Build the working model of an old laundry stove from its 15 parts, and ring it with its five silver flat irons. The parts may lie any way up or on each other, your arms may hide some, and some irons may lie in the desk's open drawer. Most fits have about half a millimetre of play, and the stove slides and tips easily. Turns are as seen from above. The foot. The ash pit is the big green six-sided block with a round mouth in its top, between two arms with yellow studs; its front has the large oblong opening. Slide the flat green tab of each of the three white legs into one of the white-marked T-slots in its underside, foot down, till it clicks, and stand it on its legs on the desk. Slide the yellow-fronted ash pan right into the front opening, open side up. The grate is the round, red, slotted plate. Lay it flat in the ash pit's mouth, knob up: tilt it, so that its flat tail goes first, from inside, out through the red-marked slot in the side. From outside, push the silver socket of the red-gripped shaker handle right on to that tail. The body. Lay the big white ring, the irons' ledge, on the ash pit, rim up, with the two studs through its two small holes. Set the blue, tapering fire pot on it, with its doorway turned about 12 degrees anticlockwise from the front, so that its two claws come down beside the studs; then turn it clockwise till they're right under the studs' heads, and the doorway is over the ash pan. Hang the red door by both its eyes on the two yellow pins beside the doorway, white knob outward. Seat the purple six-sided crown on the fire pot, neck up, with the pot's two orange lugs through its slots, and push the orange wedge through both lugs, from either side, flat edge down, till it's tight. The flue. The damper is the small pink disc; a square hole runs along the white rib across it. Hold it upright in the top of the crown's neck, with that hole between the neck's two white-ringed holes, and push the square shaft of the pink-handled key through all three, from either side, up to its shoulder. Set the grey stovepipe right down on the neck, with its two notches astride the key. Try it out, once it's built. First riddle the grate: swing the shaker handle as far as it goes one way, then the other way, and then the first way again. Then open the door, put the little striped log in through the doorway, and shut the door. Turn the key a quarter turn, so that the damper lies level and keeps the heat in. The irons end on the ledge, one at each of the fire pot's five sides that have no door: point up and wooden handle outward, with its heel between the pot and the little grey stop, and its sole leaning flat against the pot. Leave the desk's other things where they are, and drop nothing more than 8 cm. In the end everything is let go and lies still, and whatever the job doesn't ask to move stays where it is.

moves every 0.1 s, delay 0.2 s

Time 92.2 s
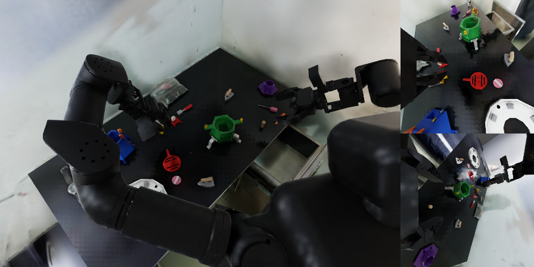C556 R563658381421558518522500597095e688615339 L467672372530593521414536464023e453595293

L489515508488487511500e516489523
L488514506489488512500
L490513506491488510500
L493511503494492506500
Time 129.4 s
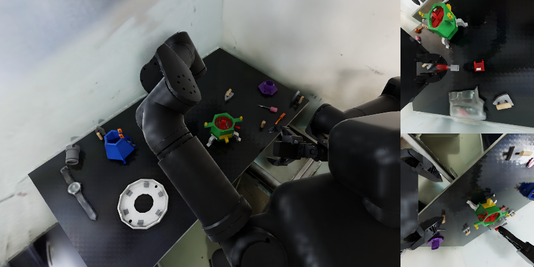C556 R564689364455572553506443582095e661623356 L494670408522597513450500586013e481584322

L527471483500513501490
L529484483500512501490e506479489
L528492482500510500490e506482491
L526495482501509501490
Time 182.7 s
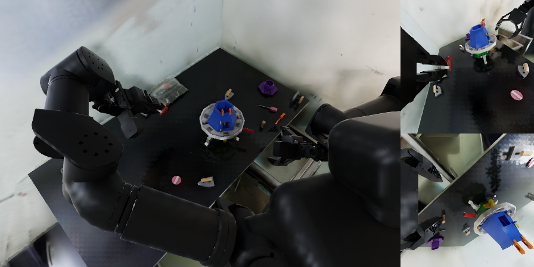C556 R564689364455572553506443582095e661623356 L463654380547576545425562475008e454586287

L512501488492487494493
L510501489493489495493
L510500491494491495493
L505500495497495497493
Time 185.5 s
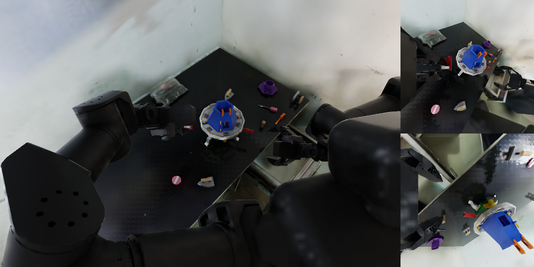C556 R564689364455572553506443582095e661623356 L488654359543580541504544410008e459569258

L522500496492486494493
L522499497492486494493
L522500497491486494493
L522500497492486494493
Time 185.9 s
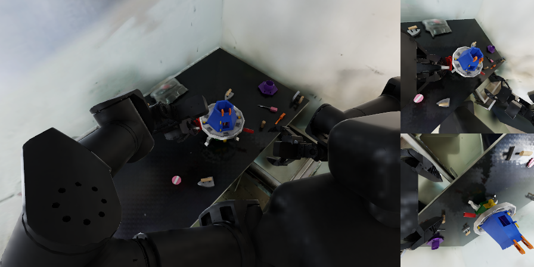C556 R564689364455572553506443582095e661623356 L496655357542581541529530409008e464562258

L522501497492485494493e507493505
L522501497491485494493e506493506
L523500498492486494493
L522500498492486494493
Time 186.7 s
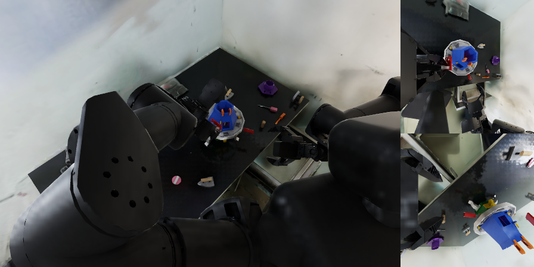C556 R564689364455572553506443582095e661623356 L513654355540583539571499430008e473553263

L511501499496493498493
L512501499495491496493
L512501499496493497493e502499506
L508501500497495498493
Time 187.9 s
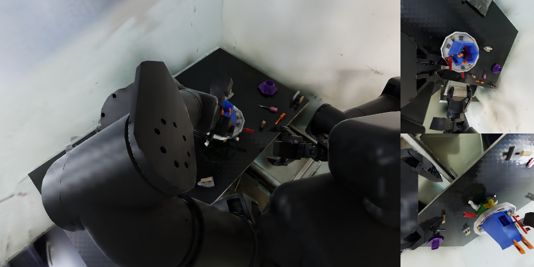C556 R564689364455572553506443582095e661623356 L523656356538585537587481454008e479549271

L500499502
L500499502
L500499502
L500499502
L500499502
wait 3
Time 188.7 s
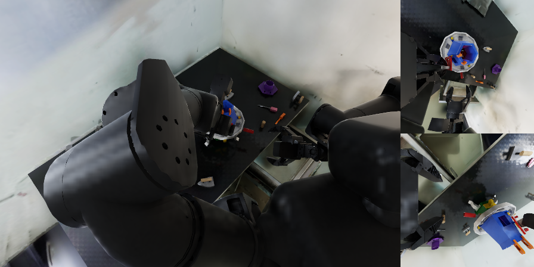C556 R564689364455572553506443582095e661623356 L523656357538585537587481454008e479549272

hold
L500502503
L500503505
L499503505499500500493
L499503505
L499503504
L500503501
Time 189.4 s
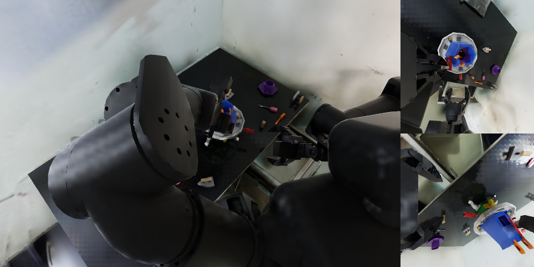C556 R564689364455572553506443582095e661623356 L523656359538585537587481454008e479549274

L500501501
hold
hold
hold
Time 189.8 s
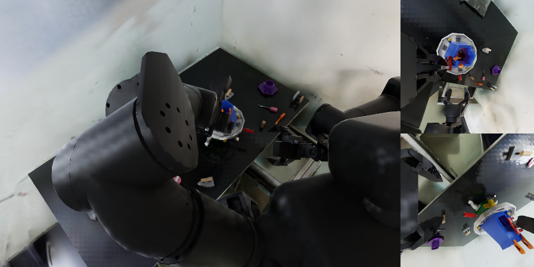C556 R564689364455572553506443582095e661623356 L523657360538585537587481454008e479549276

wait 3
L501501499499500499493
L501502499
L500502498
L500502498
L500503499
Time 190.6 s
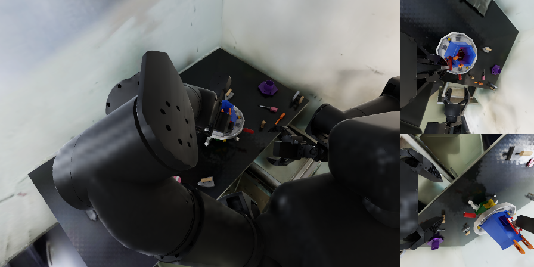C556 R564689364455572553506443582095e661623356 L523657360539585536587480454008e479549276

L499503499
L499504499
L499504499
L500503498
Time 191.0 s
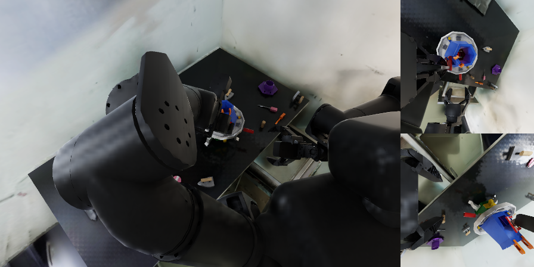C556 R564689364455572553506443582095e661623356 L523658359539585536587480454008e479550277

L500503498
L499503498
L499503498
L499503498
L499503498
L499503498
L499503498
L499503498
L499503498
L499503498
L499503498
L499503498
L499499499
L499494500
L499495500499500499493
L500496502
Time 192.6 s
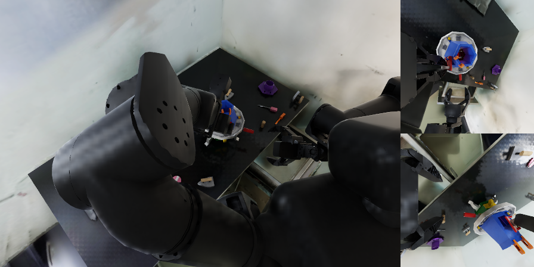C556 R564689364455572553506443582095e661623356 L523658359539585536587480454008e478550277

hold
hold
hold
hold
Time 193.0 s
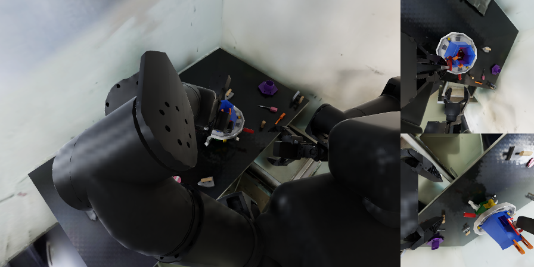C556 R564689364455572553506443582095e661623356 L523657360540585536586479454008e479550276

L500502499
L500503499
L499503499
L498503500
L498503501
L499502500
L500501499
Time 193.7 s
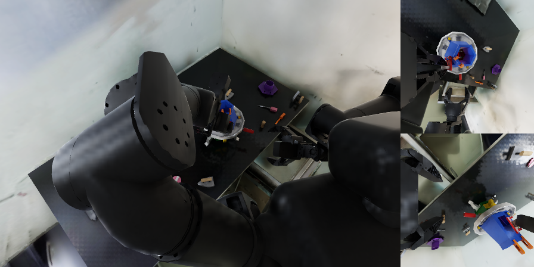C556 R564689364455572553506443582095e661623356 L523658360540585535586479454008e478550276

L501500499
L501500499
L501501500
L500501500
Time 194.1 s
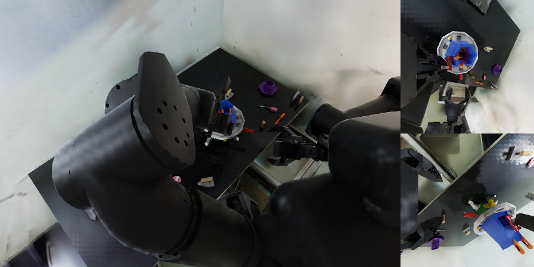C556 R564689364455572553506443582095e661623356 L523658359540585535586479454008e478550277

L499502500
L499503500
L499503499
L500502499
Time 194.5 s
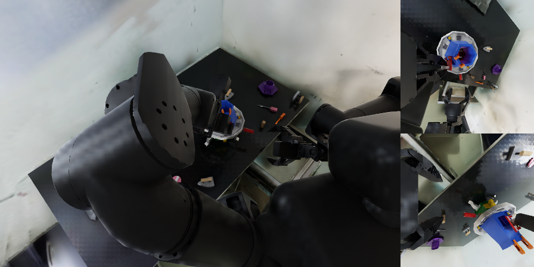C556 R564689364455572553506443582095e661623356 L523658359540585536586479454008e478550277

hold
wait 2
L500503499
L501505498500499500493
L501505498
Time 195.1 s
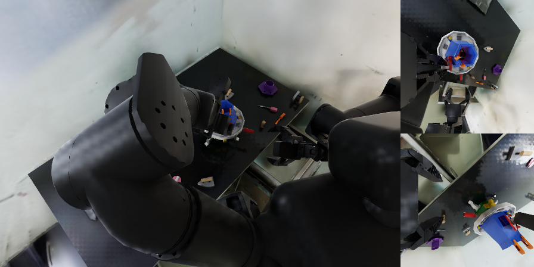C556 R564689364455572553506443582095e661623356 L523659359539585536586479454008e478550277

L500505498
L500503499
hold
hold
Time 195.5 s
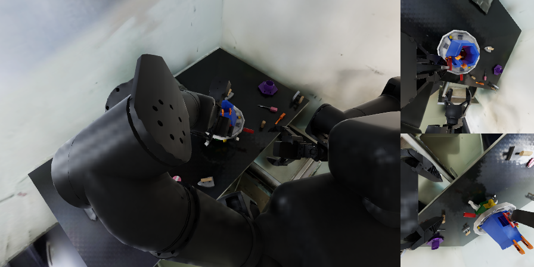C556 R564689364455572553506443582095e661623356 L524661358539585536587479455008e477551277

hold
R503493510498504502462 L500500500500500500514
R505485520496509504462 L500500500500500500511
R507479531496513506467 L499497498500500500508
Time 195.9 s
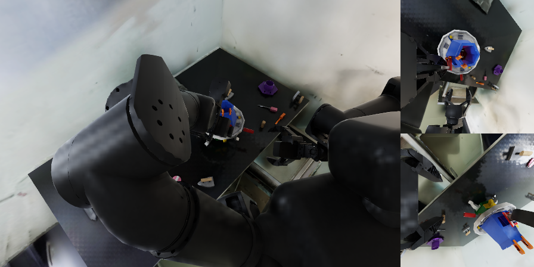C556 R564689364455572553507444583093e662622356 L524661358539585536587479455008e477551277

R507478532496513507482 L497494497
R507483524497510505495 L497494497
R507487526497510505500 L491486495
R508488531496512507500 L486477491
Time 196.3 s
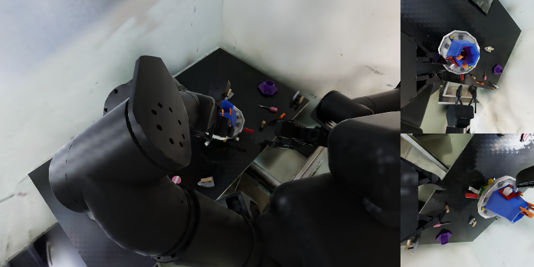C556 R567682374458572555524451584058e667619354 L523660358539585536587479455017e477550275

R507490526497510505500 L488480496502500500500
R507495523497509504500 L482481500505499500500e491505474
R507497527496510505500 L475479500507499500500
R509498529497511505500 L474477502508499499500
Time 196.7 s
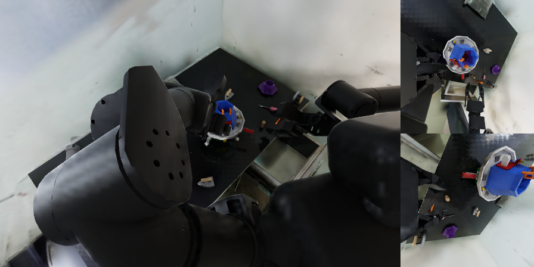C556 R569678384460572557539457582057e671617352 L519653355540584537586480454017e477550267

R508499528497511505500 L470484503508499499500
R509501528496510506500 L465490505509499500500
R509500529497510506500 L465492505509498499500
R510500529497511505500 L465494506509498499500e481525476
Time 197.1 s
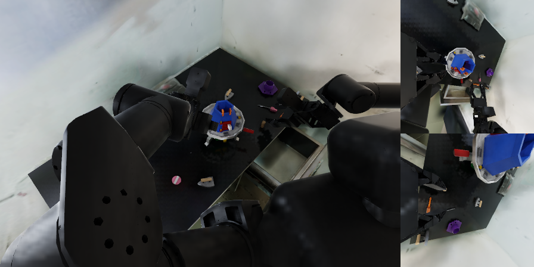C556 R572677395463572558553465577057e672617352 L507646356540579546586485452017e472555255

R508500528496511506500 L463497506510498499500e481527478
R508500529497511506500 L464499505510499499500
R509500529497511506500 L465505505509498499500
R509501529497511506500 L465510505509498499500
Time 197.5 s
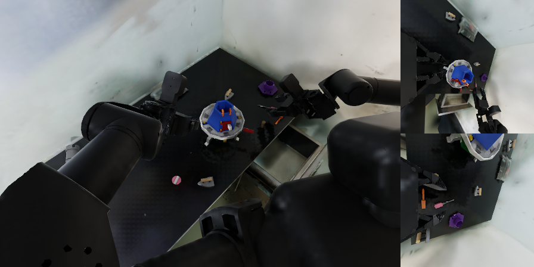C556 R575677406466572560567474569057e673618351 L493645358540572557587491451017e464564247

R509500529497510506500 L468513504509498499500
R508500530497511506500 L471516503509498499500
R509500534497512507500 L474520503508498499500
R506500526497509506500 L481517502505498499500
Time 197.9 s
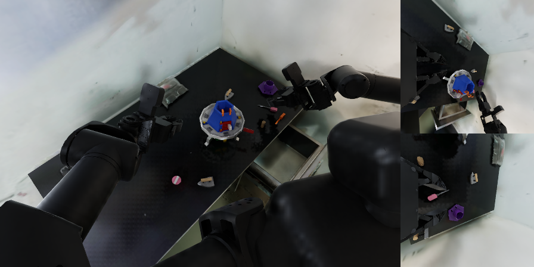C556 R579677418469572562579483559057e673618351 L480649361539563567588497452017e460572242

R507501524498509505500 L491508500
R505500524498509505500 L497501500
R506501523498508505500
R504500518499506504500
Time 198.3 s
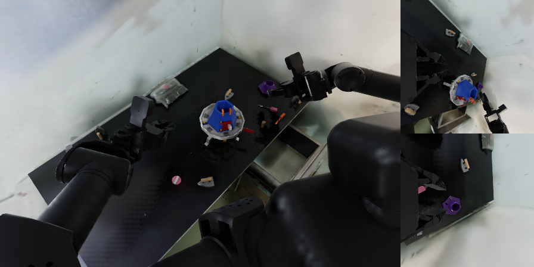C556 R582677429472572564587492548057e671619352 L474654361539558571588499453017e457578242

R502503513499504503500
R499504511499503502500
R500504510
R500503507499502501500
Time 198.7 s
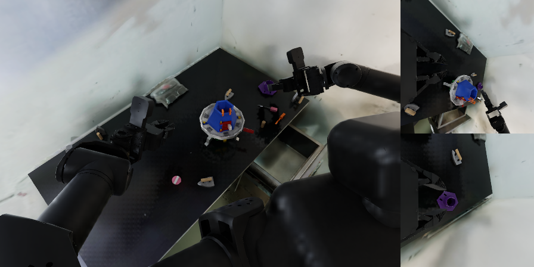C556 R583678436473572565591497541057e669620353 L474654361538558572588499453017e457578241

R501503506
R500503506500502501500
R500503506
R500504506499501501500
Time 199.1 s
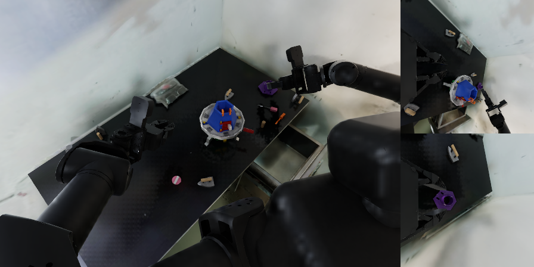C556 R583679439474572565592499539057e667621354 L474654361538558572588499453017e457578241

R500503504
R500502502
hold
hold
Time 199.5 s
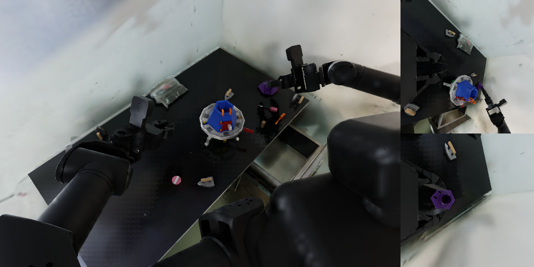C556 R584679441474572565593500537057e666621354 L474654361538558572588499453017e457578241

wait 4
R498505504
R497509508
R498508507501500500500
R499507506
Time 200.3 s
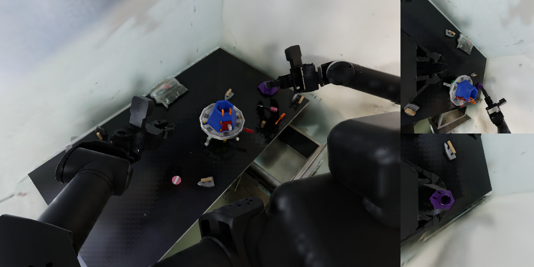C556 R583681442474572564593500538057e665621355 L474654361538558572588500453017e457578241

R499507506
R499506505
R500503504
R499503503
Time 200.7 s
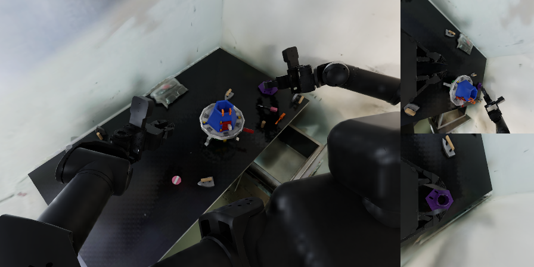C556 R582684445474571565593500538057e663622356 L474654361538558572588500453017e457578241

R499504504
R498505504
R499505505
R499503503
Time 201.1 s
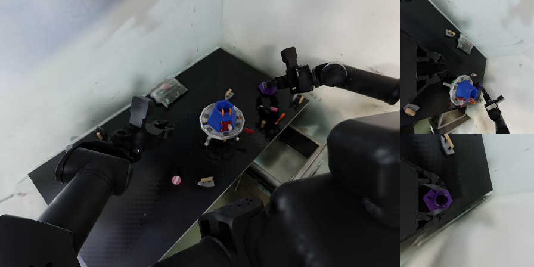C556 R581685446474571565593500538057e662623356 L474654361538558572588500453017e457578241

R501501502500501500460
R500501501500501500460
R500501500500500500460
R500500500500500500461
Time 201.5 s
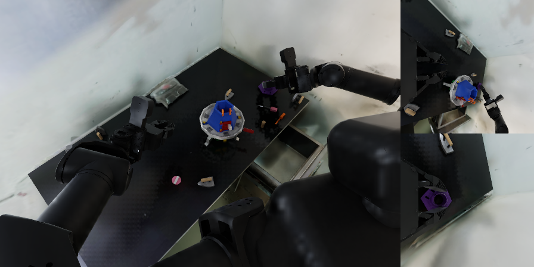C556 R581686447474571565593500537044e660623357 L474654361538558572588500453017e457578241

R501500500500500500461
R501500500500500500461
hold
hold
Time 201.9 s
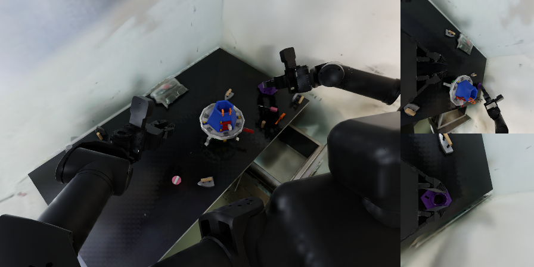C556 R581686447474571565593500537040e660623357 L474654361538558572588500453017e457578241

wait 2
R499485499
R497469498500498501490
R491452495502495504490
R488445491503493505490
R485444487503491506490
R484443486503490506490
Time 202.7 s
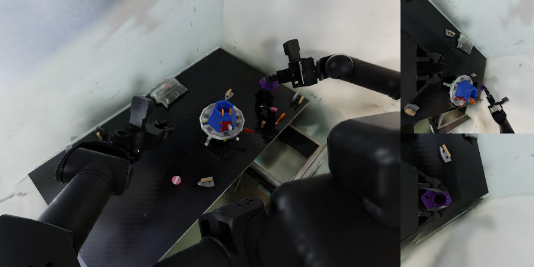C556 R579674445469571564591502542040e663618356 L474654361538558572588500453017e457578241

R485444486503491506490
R484444485503492505490
R484445485503492504490
R483445485504492504490
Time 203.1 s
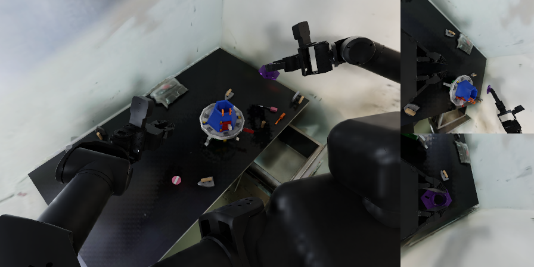C556 R572653438455566560584508554040e667610355 L474654361538558572588500453017e457578241

R482459482503493503490
R479474478502494502490
R480483478501495501490
R477489476501495500490
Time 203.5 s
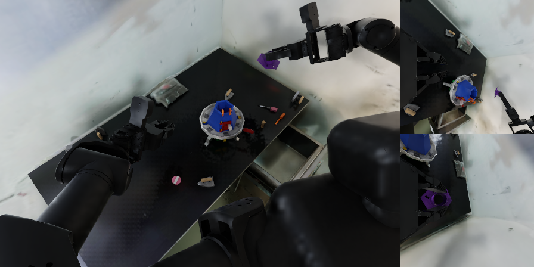C556 R566635431446562557578510562040e667603354 L474654361538558572588500453017e457578241

R475493475502496500490
R472497472501496500490
R482499482
R483499482501497499490
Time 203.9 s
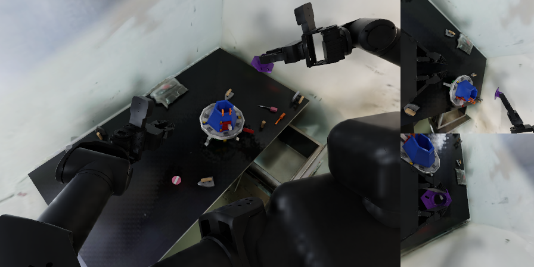C556 R557631422443561555574509567040e665602355 L474654361538558572588500453017e457578241

R479498478501498499490
R472499470500496498490
R483499482
R483498483501498499490
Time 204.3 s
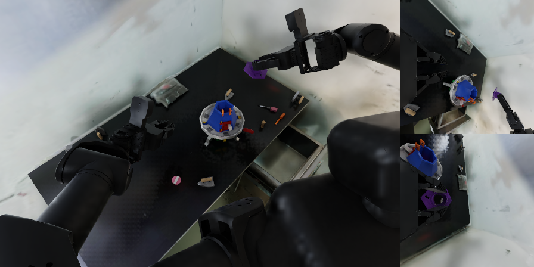C556 R549632413442562553572508569040e662601357 L474654361538558572588500453017e457578241

R479499479501499498490
R472500470500497497490
R483498482
R484498483500498498490
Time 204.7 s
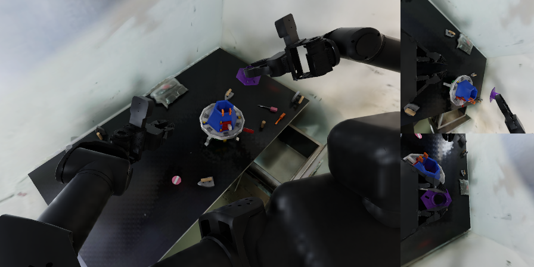C556 R541632405442563552570506571040e656599358 L474654361538558572588500453017e457578241

R479499478500499497490
R473499472500498497490
R484499482
R485499483499498498490
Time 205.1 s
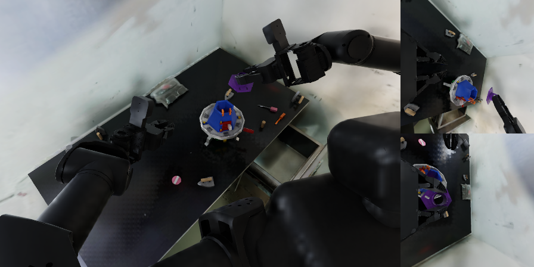C556 R533632396444566550569504572040e649597360 L474654361538558572588500453017e457578241

R482499481499499497490
R479499480500499497490
R484499485
R490499491500499499490
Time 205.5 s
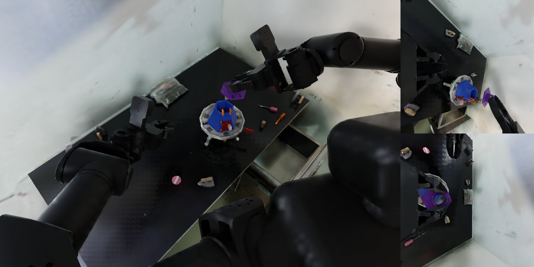C556 R526632388445569548567502574040e642594361 L474654361538558572588500453017e457578241

R493502493
R493504494500500499490
R493505493
R494504493
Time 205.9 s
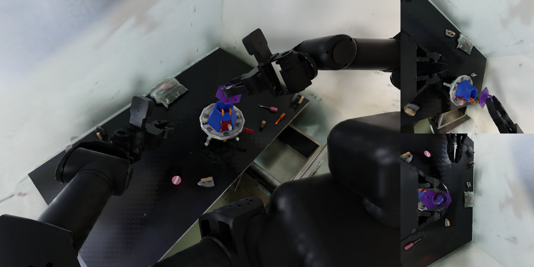C556 R522632384446570548567501574040e637593361 L474654361538558572588500453017e457578241

R496504495500500499490
R496504494
R495503495
R495503495500499499490
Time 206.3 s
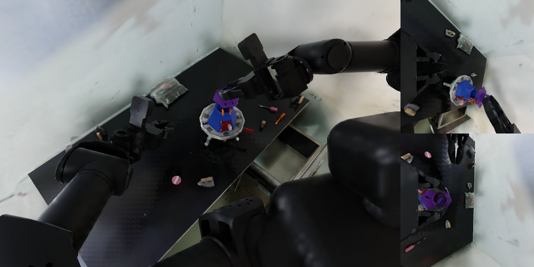C556 R520634382447570547567500574040e635593361 L474654361538558572588500453017e457578241

R497503496
hold
hold
hold
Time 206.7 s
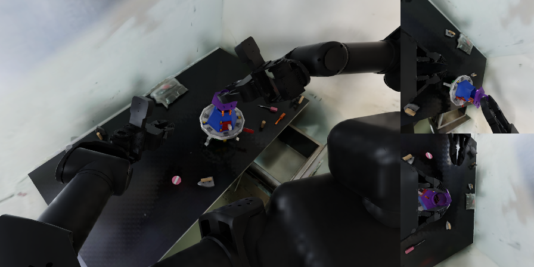C556 R519635380447571547566500575040e633593361 L474654361538558572588500453017e457578241

hold
R499502500
R499505500
R500506500500501499490
R500506499
R499503498
R500502499
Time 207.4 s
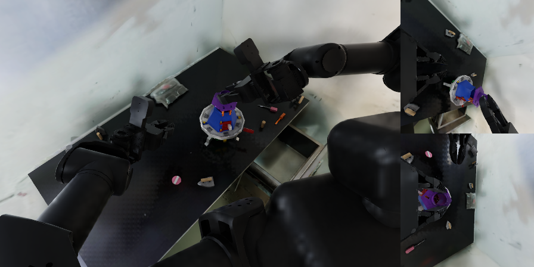C556 R519637381448571547567499574040e633594361 L474654361538558572588500453017e457578241

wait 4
R500501500
R500502500
R500502500
R500502500
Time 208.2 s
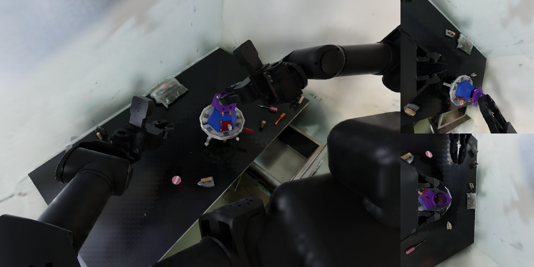C556 R519638381448571547567499574040e633594362 L474654361538558572588500453017e457578241

R500502500
R500503500
R500503500
R500504500
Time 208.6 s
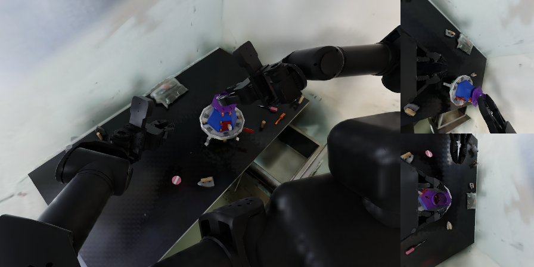C556 R519639381448571548567499574040e633594362 L474654361538558572588500453017e457578241

R500502500
hold
hold
hold
